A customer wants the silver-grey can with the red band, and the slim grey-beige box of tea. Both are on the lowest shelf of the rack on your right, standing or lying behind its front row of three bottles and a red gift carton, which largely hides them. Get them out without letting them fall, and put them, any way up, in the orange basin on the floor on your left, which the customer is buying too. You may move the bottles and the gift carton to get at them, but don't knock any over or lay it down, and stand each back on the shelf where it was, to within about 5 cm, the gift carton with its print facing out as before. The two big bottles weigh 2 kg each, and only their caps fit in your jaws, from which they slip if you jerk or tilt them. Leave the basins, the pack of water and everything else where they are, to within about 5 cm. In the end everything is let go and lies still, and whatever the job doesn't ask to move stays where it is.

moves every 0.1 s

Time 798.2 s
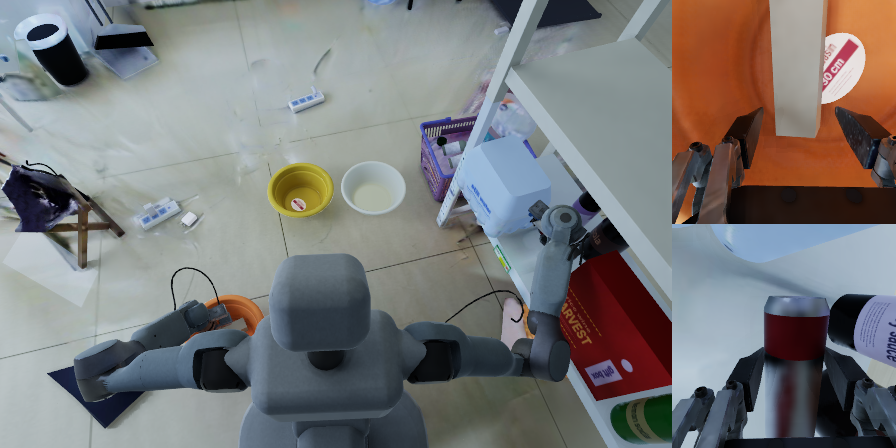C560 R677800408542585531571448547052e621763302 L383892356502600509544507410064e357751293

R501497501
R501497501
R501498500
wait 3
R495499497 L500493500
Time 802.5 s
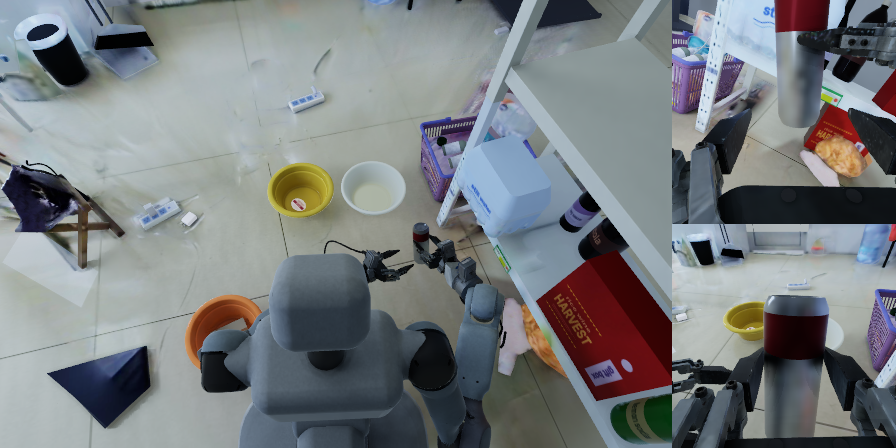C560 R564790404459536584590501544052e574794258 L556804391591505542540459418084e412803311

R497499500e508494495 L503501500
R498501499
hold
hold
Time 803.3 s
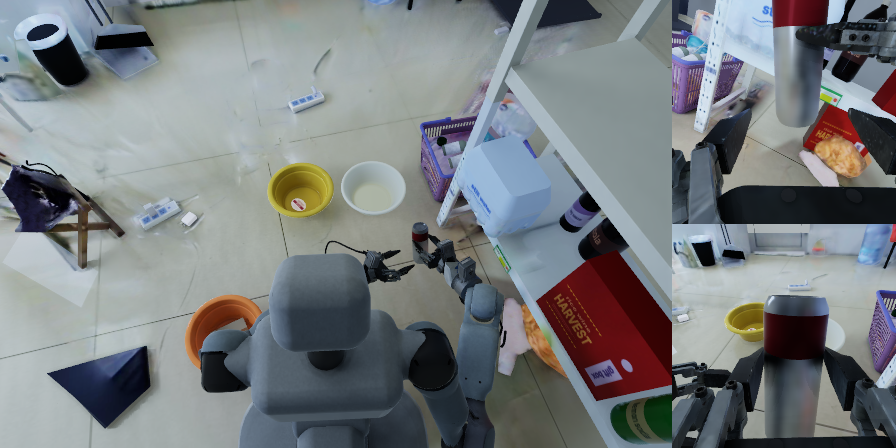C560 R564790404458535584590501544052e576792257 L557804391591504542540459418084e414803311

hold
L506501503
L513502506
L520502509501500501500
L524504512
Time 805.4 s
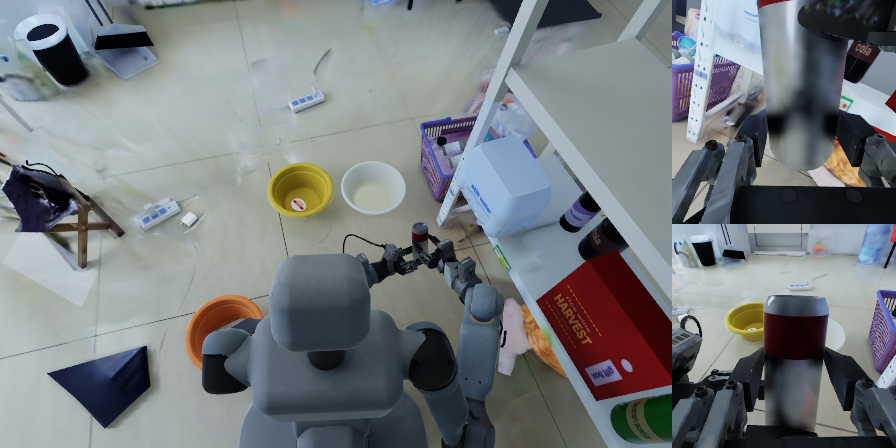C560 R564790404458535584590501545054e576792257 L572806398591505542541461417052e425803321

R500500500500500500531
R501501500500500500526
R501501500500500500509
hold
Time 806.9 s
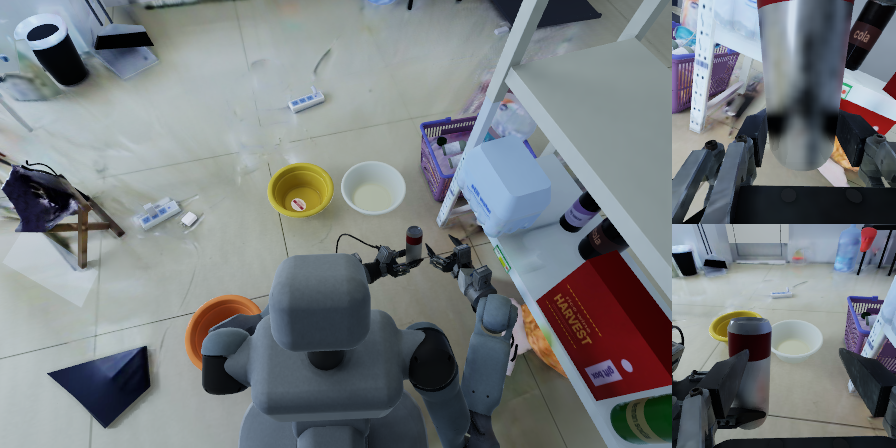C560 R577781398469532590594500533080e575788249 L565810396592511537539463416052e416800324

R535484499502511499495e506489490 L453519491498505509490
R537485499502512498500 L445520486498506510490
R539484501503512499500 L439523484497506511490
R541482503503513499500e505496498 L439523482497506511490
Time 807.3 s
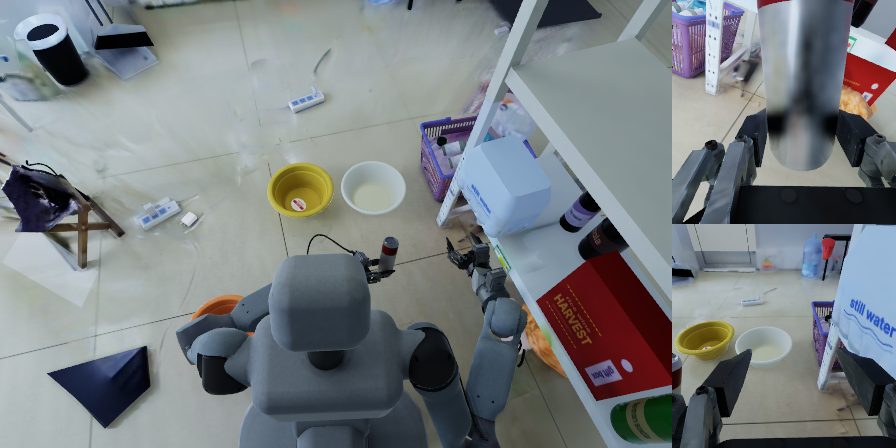C560 R593774398485528595599497516076e576786248 L541821390592527528537466414052e396792321

R545481505503515499500e509494499 L439523481497505512490
R545484504503515498500 L439523481497504512490e459475481
R545482505504515499500 L440521481497504511490e463474480
R548481506504516499500e510501509 L439524480495504512490
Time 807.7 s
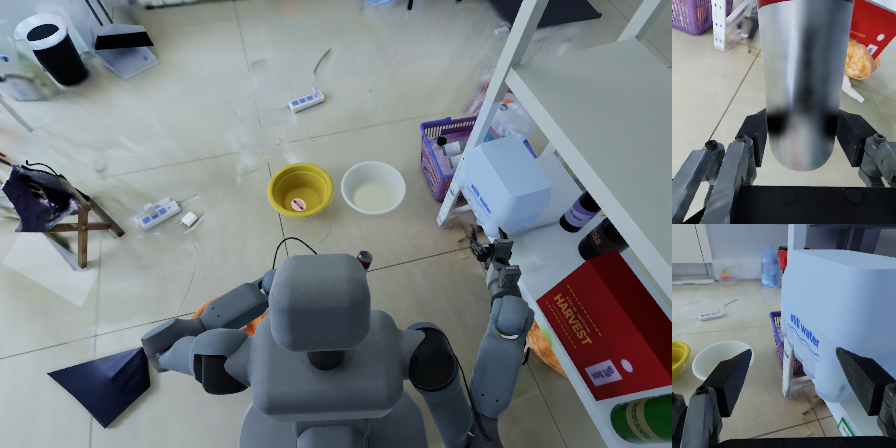C560 R612766401508523597600495493076e578787250 L515832382587545520536468412052e378780314

R549481507504516499495e517497508 L437525480495504513490
R548483507503516498495 L438523481496503512490
R549482509504517498500 L437523480496503512490
R548481510505516499500e519501521 L437524478496503512490
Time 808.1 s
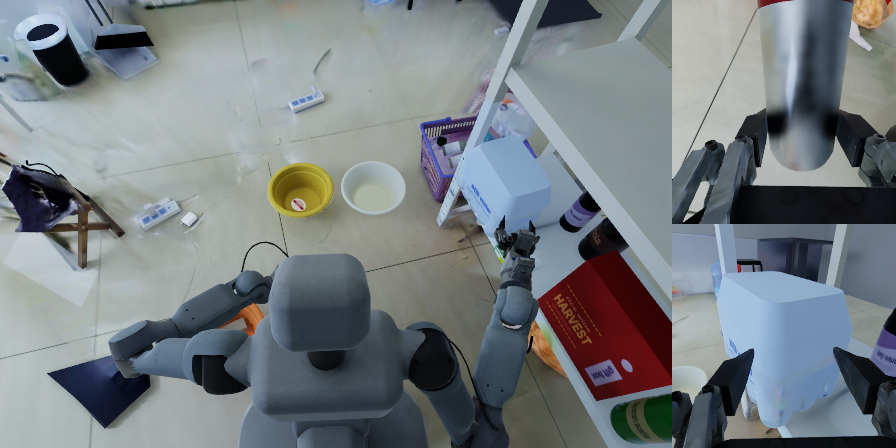C560 R633758404532517593595494468072e583789258 L488842374578561512537470412052e366766309

R547483511504516499500e525496520 L437523478495503513490
R548486512503516498500 L437523478495503513490
R546486514503516499500 L436522480496503513490e486472485
R547486515503516500500e525496533 L435522480495502513490e488474485
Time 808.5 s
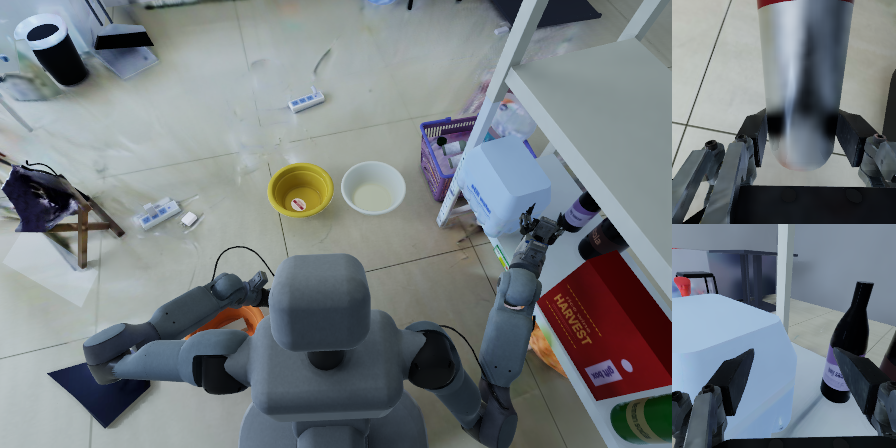C560 R654751408555511583584495446072e592789270 L461851364565576504537473411052e359753303

R545485517504515499495e530489531 L434523479495501513490
R545488516503516498495 L433523479495501513490
R543491517503515500500 L436522478494501512490
R542488518503514500500e525485537 L437521479495501512490
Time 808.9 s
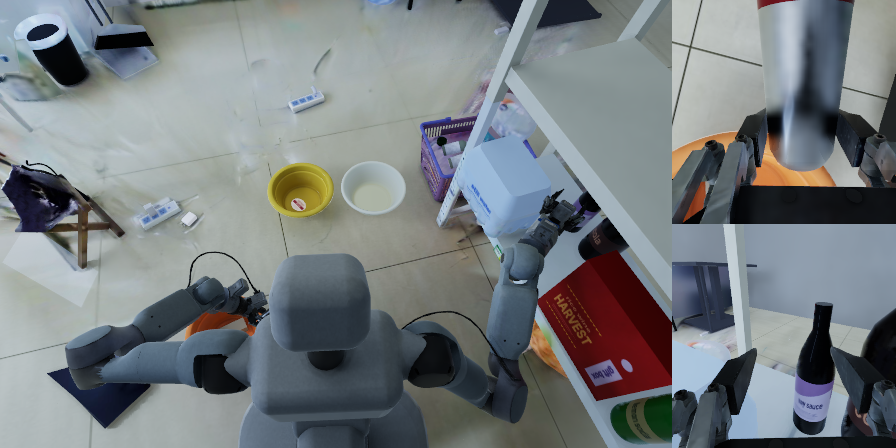C560 R673745414572506569569497428067e601786285 L435860356550587497539474412052e355743299

R541488517503514499500e527479533 L438522480495501513490
R539490517502513499500 L439522479495501513490
R534495516502511500500 L443522479495501512490
R532493514502510499500 L444523479495501512490
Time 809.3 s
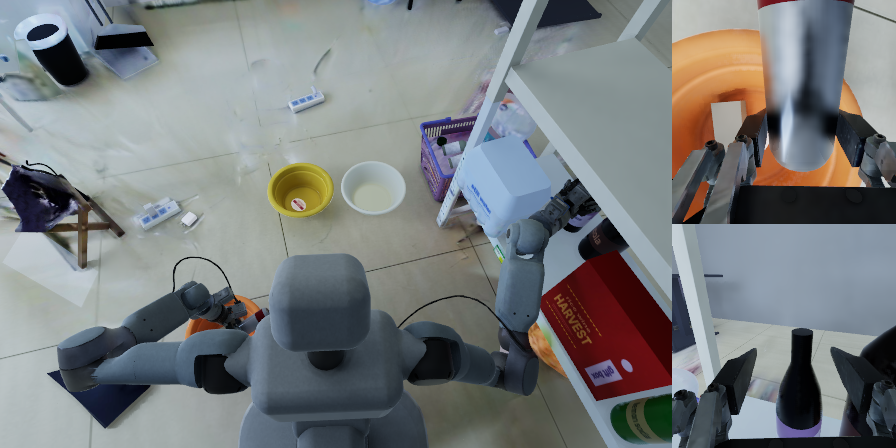C560 R688740421584502555555499416067e609780299 L411868348533594490541476412052e354739297

R527495512501509500495e513483524 L452524480495501511490
R523495510501508500495e513482520 L457525482495501511490
R518495508501506499495 L467527484496502510490
R514499507500504500500 L473528485496502509490
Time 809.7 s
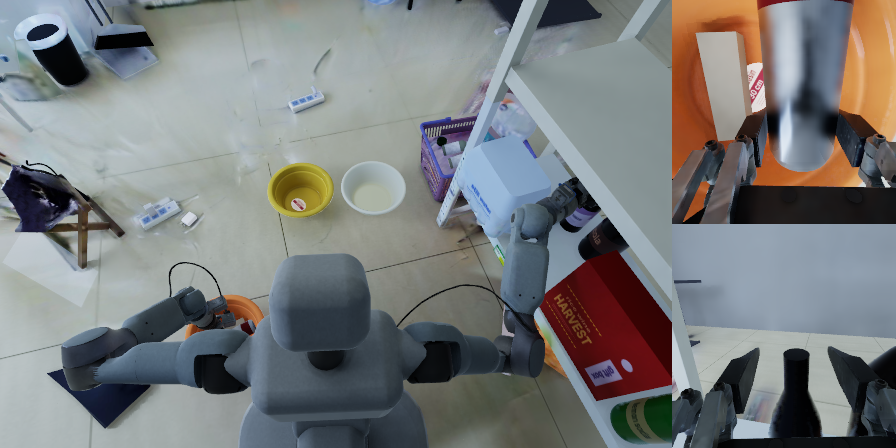C560 R697738424589501546546501411062e613775307 L395878342517597483541478411052e355741298

R508499504 L480524487496501508490
R503498501 L484520488497501507490
L490514492498501504490
Re505494496 L492511495498500503490
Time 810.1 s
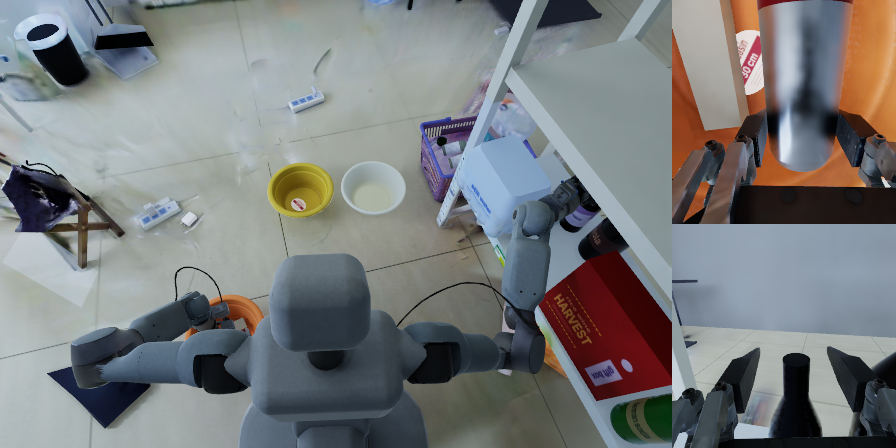C560 R698738425589501545545501411062e613774309 L390885338508598479540478411052e356746300

Re505494496 L494506497
L498502499
R499502500
R499502500
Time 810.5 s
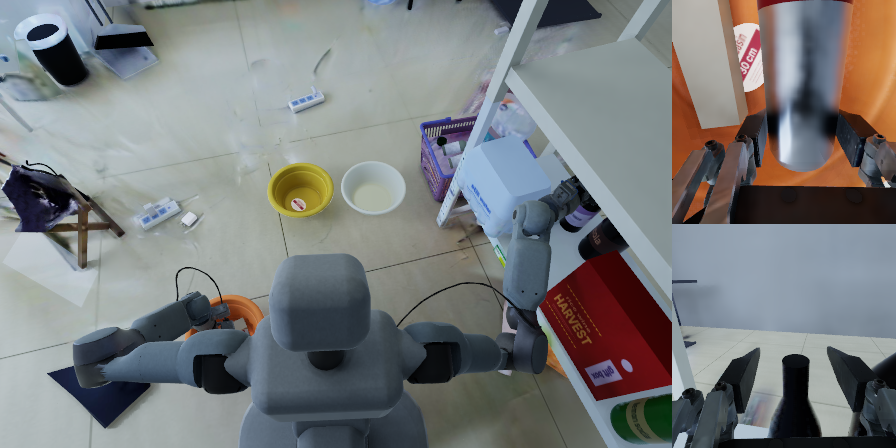C560 R698737425589501545545501411062e614773308 L389886338507597479540478411052e356747300

hold
hold
hold
L498500500
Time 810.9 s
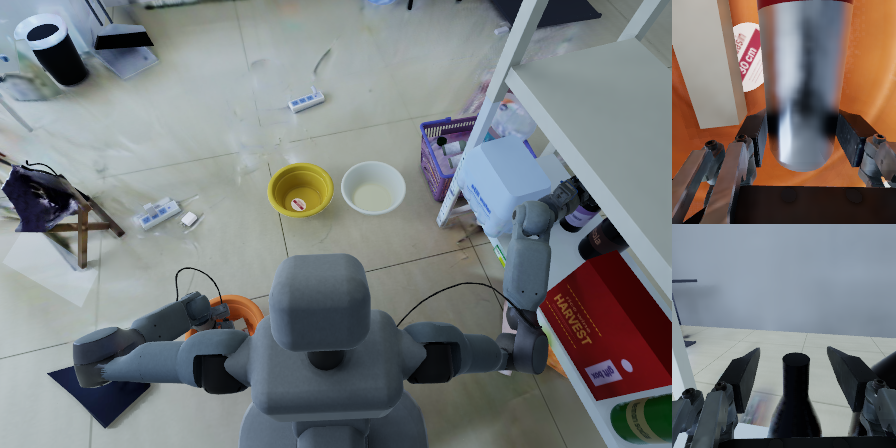C560 R698738425589501545545501411062e614773308 L389886338507597479541477412052e356747300

hold
hold
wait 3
L500504501504500500490
L500508501507500500490
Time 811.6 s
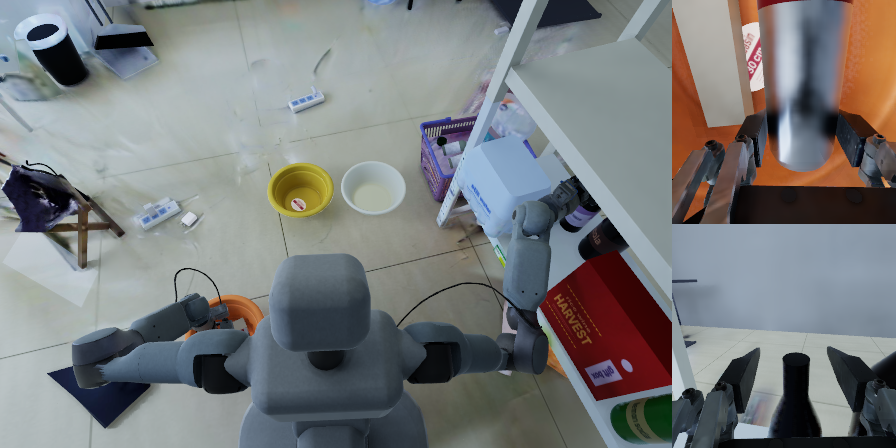C560 R698738425589501545545501411062e614773308 L388887339507598483541482411052e356746300

R504505501 L501513496508500500490
R507511503 L503517496510501500490
R511517504 L502518495507501500490
R512520504 L503517494
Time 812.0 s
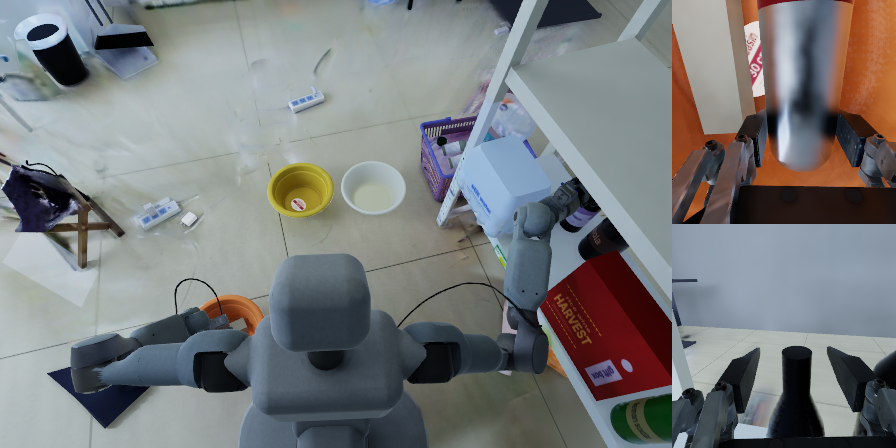C560 R701742426589501546546501411062e614773308 L388894339507600495541492409052e356747297

R512520504 L502517497
R512520504 L501517498
R509515503 L500515498
R507511502 L501512498
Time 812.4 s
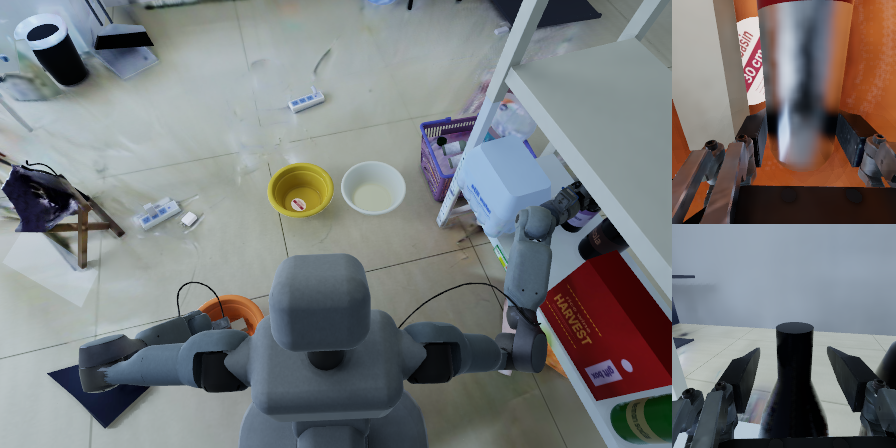C560 R705749427589501545545501411062e614773309 L389900339507600495541492409052e357751298

R503504501500500500460 L501507499501500500515
R501502500500500500460 L501503498501500500515
R500500501501500500460 L502501497500500500512
R500501500500500500470 L502501498
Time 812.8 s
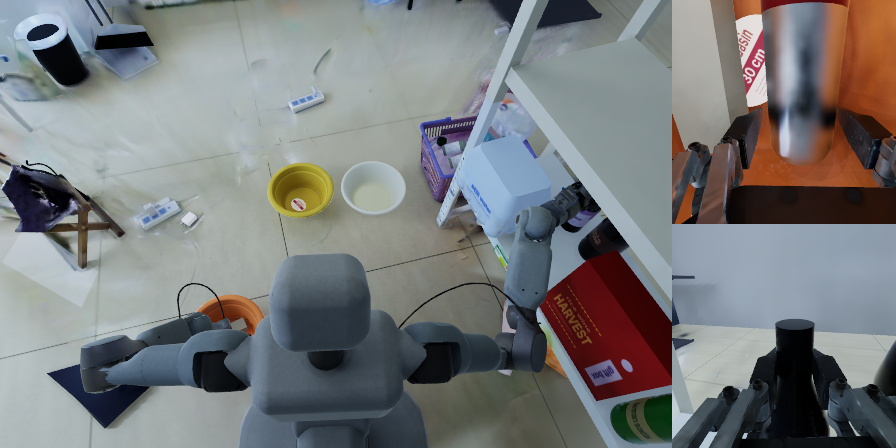C560 R705749428589501545545501411027e614773309 L389901339507600496541493409065e358752298

R500501500500500500474 L501500498
R500501500500500500474 L501500498
R500501500500500500474 L501500499
R500497500 L501494500
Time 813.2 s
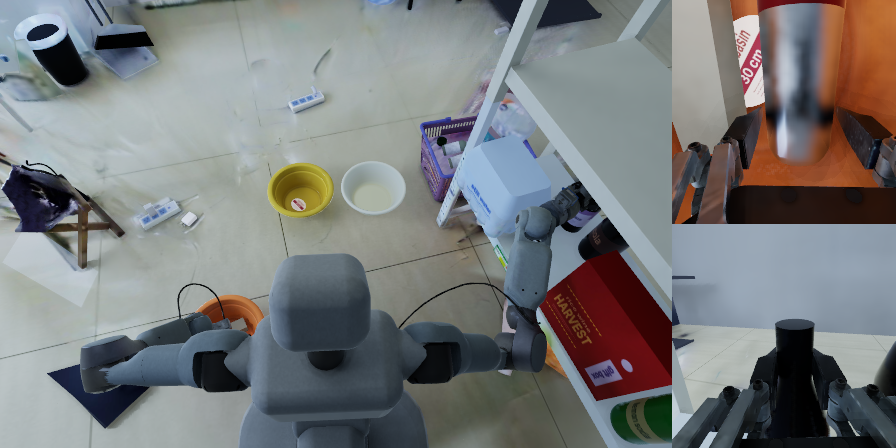C560 R705749428589501545545501411027e614773309 L389901338507600496541493409065e357751298

R500493500 L500487500
R500489500 L500480500
R501485500 L501477500
R501483499 L503482501
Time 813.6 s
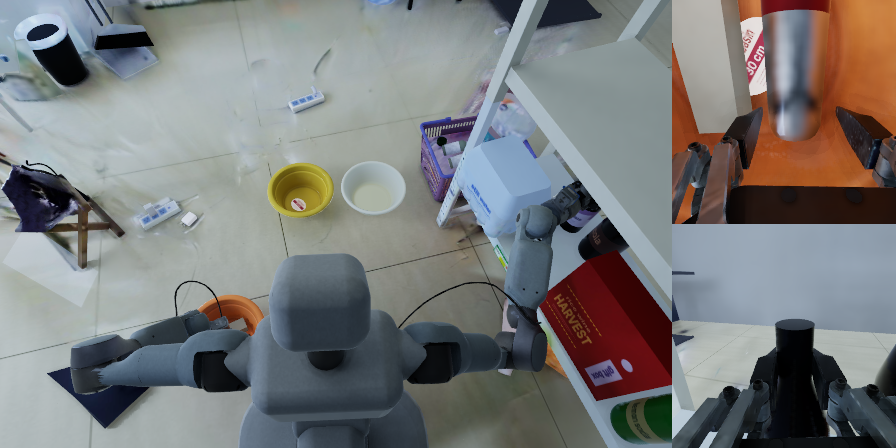C560 R705749428589503546546500411027e614773309 L388893338506600496541493409065e356746297

R501480499 L503488501
R501481499 L502494501
R501482499503501498490 L501498501
R500484499502501498490
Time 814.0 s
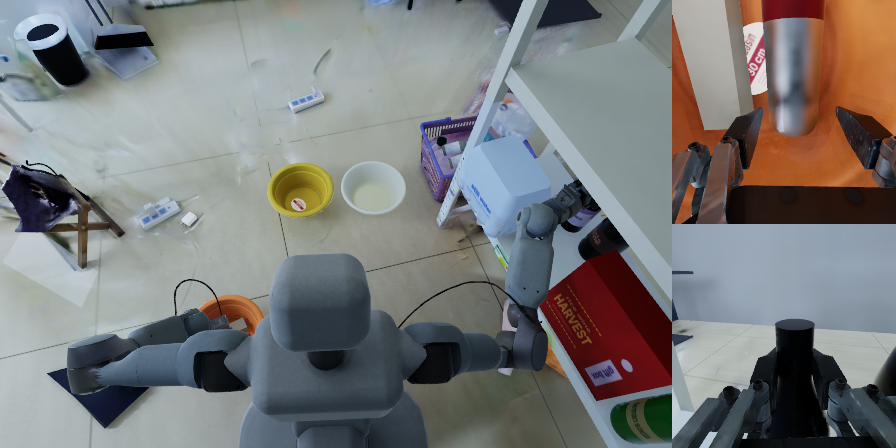C560 R705748428589503545545500411027e614772310 L389891338507600496541493409065e355744296

R500485499
R500486499
R500485499
R501488499
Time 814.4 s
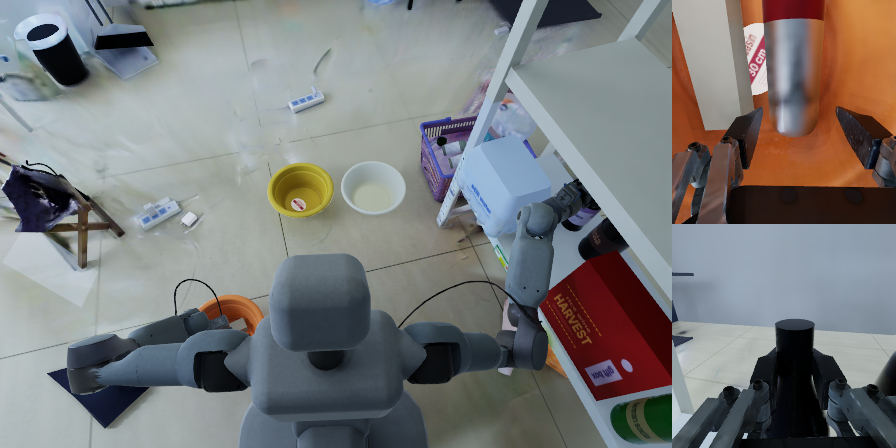C560 R705746428589502545545500411027e614772310 L389891338507600496541493409065e355744296

R501491499
R500496499
R500498500
hold
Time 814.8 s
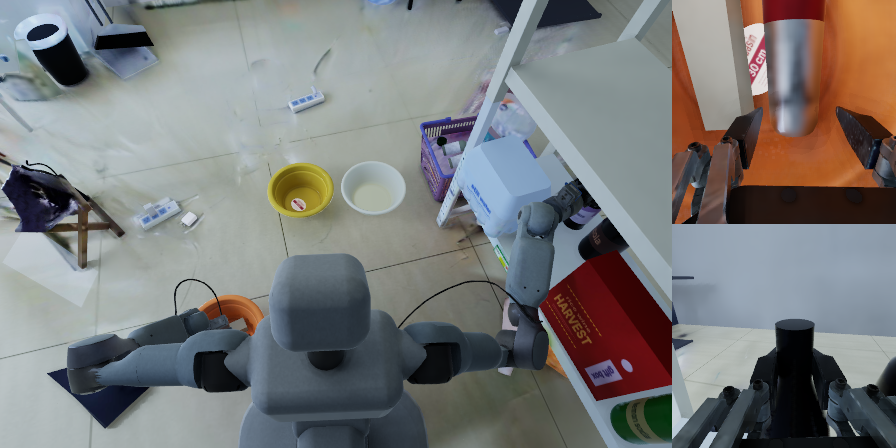C560 R705744428589501545545501411027e614772310 L389891338507600496541493409065e355744296

hold
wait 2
R495500497 L500493500
R489499495500499500490 L500486500
R481501491 L498472501
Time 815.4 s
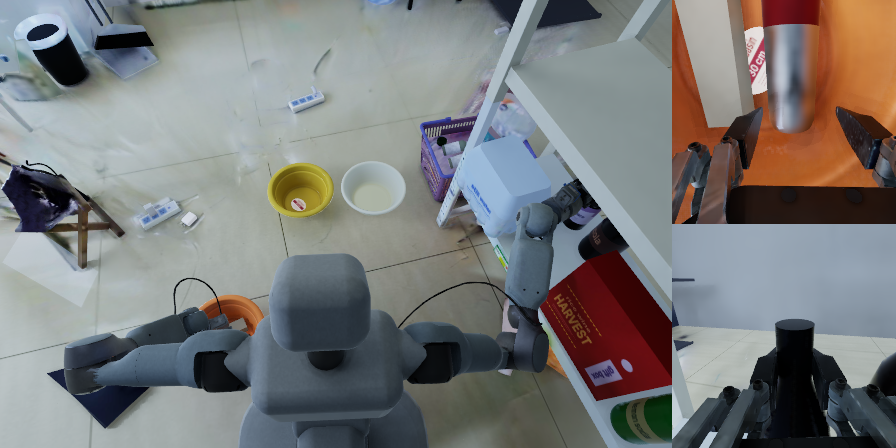C560 R703743426589500545545501411027e614773308 L389887338507600495541493409065e354740296

R477503488500497501490 L499462500
R473503482 L500454502
R470501475 L501450501
R465502471 L501453502
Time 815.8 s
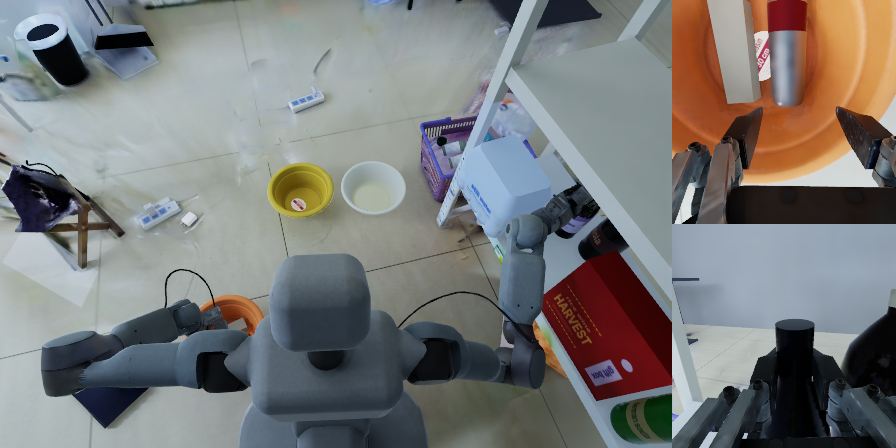C560 R692744417589501546546501411027e611777299 L388869338507600495541493409065e352726293

R461502470 L502458501
R457501474500497500490 L502467500
R454500480500496500490e491507472 L500473501
R456500487500496500490e495503478 L500482500
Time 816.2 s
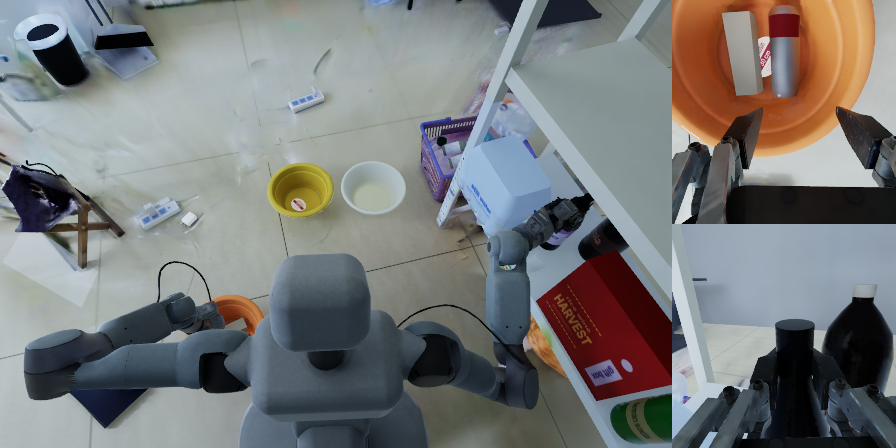C560 R676744408587500549549501413027e607782288 L389856338507600495541493409065e352715290

R458501491500496500490 L499487501
R462503495499496500490 L499494500
R464504499499496501490 L498498500
R471504501499496500490e503495492
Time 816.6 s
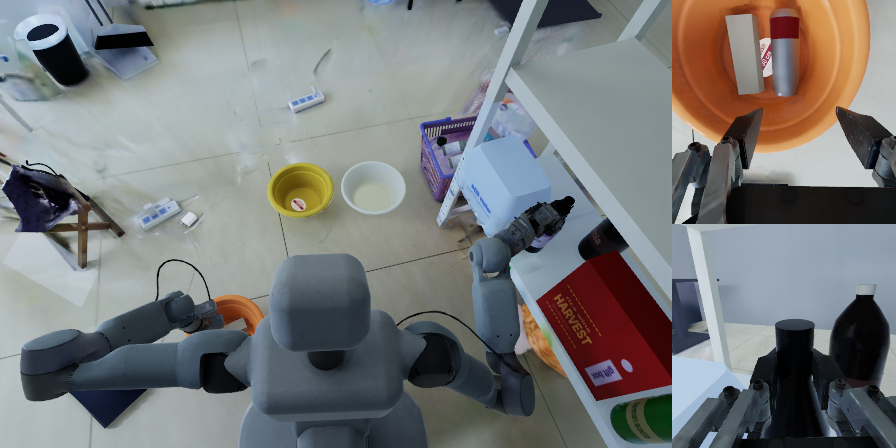C560 R661743406585500553553502415027e605783284 L389854338507600496541493409065e353713289

R475506503499496500490e506492492
R484510502
R491514501
R497514499
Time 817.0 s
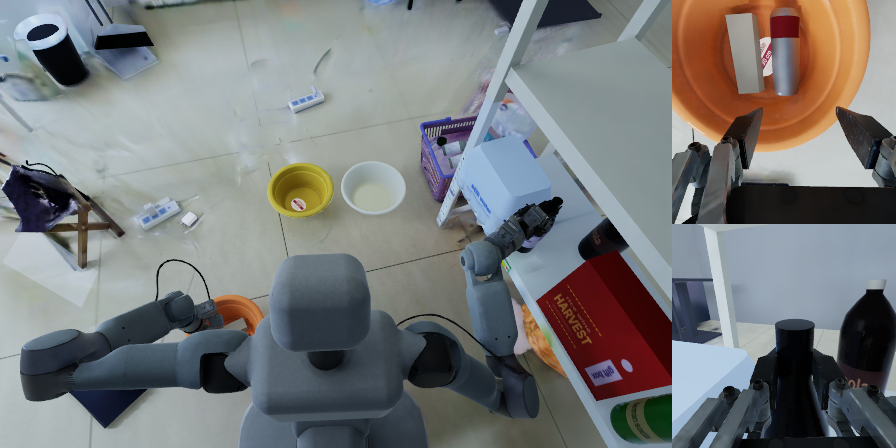C560 R656746407583500556556501417027e606781282 L389854338507600496541493409065e353713289

R499514499
R500510499499500501535e502496495
R500508500499500501535e503495496
R499507500499500500529
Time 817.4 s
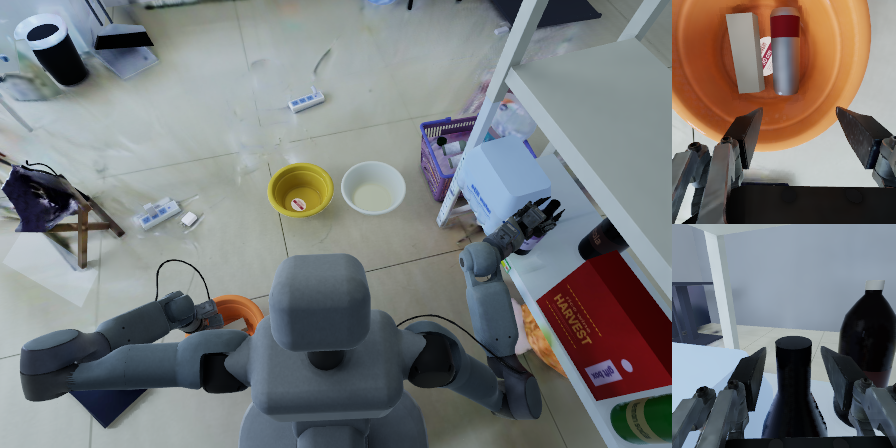C560 R655745407583498556556502417055e607780281 L389854338507600496541493409065e353713289

R500514500497500501511
R500515500497500502500
R501514500497500502500
R501514500497500502500
